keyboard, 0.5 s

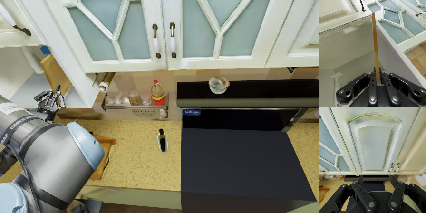R 560 98 321, 7 55 83, 100 0 -8, 87. L -530 484 572, 29 -42 86, 89 45 -8, 11. Camera 1292, -8 76 65, 99 11 0

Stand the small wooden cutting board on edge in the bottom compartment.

L> d17 r2 w25 k2 l4 x11
